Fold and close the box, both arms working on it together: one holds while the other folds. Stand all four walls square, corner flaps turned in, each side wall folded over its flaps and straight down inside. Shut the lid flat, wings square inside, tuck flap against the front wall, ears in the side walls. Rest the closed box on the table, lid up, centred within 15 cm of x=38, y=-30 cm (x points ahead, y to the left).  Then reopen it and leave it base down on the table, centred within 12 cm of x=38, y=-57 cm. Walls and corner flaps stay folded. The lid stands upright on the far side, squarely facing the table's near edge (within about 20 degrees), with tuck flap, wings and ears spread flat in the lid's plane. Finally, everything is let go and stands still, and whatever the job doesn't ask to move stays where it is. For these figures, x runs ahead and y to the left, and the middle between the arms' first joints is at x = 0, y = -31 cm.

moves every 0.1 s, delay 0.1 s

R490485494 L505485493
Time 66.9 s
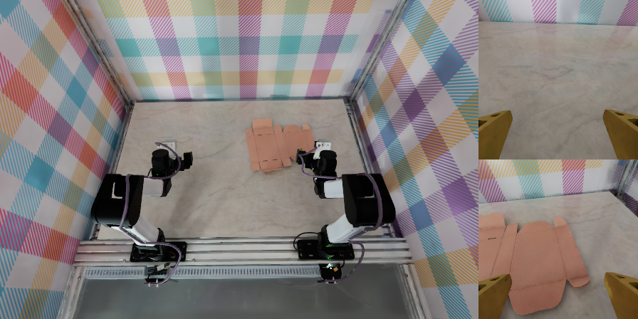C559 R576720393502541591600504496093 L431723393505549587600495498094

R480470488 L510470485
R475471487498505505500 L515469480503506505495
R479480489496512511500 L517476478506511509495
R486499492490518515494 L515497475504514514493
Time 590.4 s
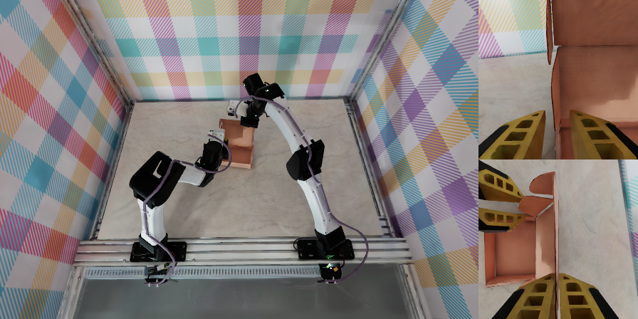C559 R502699413462589524513479597001 L478717407513533593599501485024

L500502503
L499505501
L499507500
L499508499
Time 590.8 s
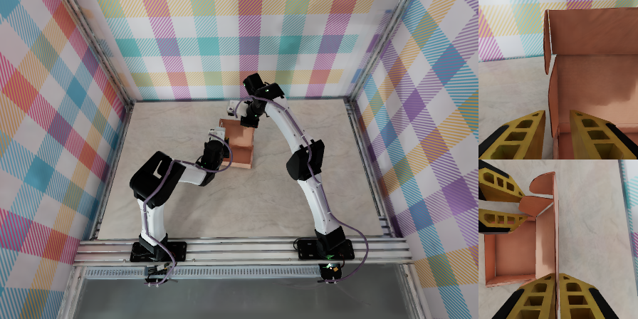C559 R502699413462589524513479597001 L479716408513532594599501486024

L500508499
L500506499
L500503500
hold
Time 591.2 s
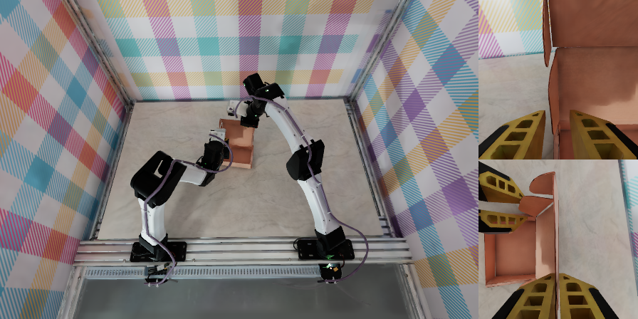C559 R502699413462589524513479597001 L479718408512534593599502487024

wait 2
L501499500
L502500500
L503500500500500500491
L504500499500500500491
L503500499500500500491
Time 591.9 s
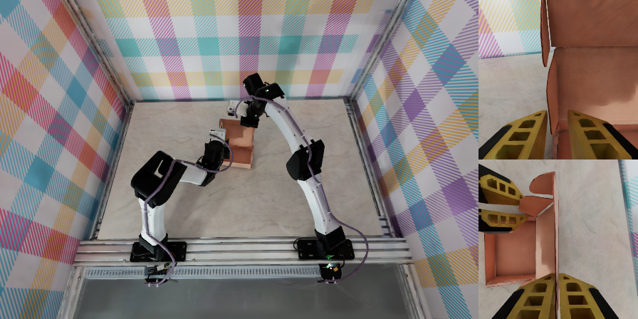C559 R502699413462589524513479597001 L479717408512533593599501486016

hold
hold
hold
hold
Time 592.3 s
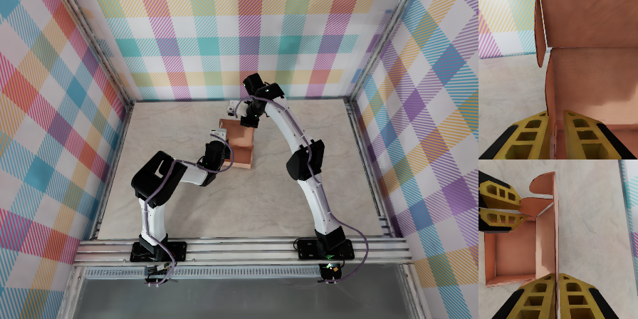C559 R502699413462589524513479597001 L480717407512534593599502487012

hold
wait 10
L500500500500500500495
L500500500500500500495
hold
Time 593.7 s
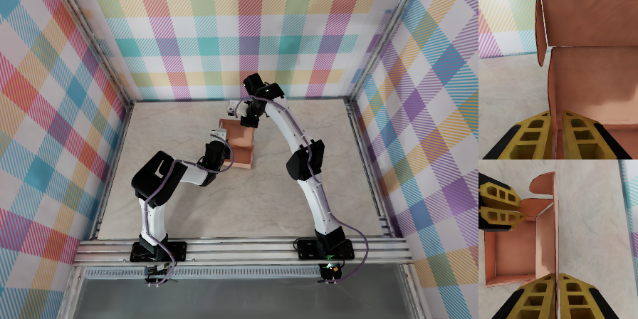C559 R502699413462589524513479597001 L480717407512534593599502487004

hold
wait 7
L501500500
hold
L502500500
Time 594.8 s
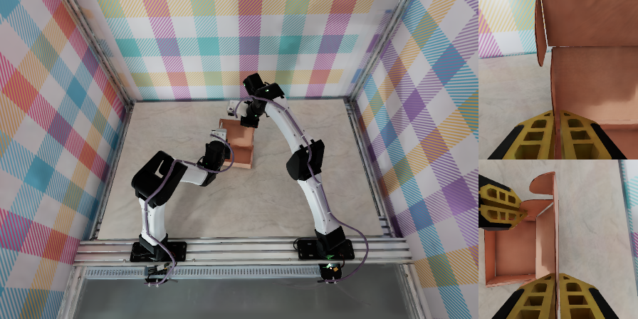C559 R502699413462589524513479597001 L480717407512534593599502487004

hold
L502500500
hold
hold
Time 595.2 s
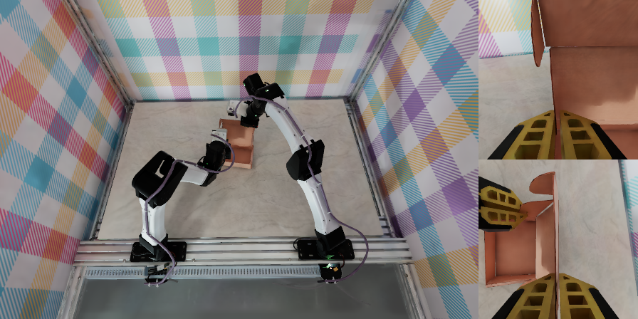C559 R502699413462589524513479597001 L480717407512534593599502487004

hold
hold
L501500500500500500511
L501500500500500500511
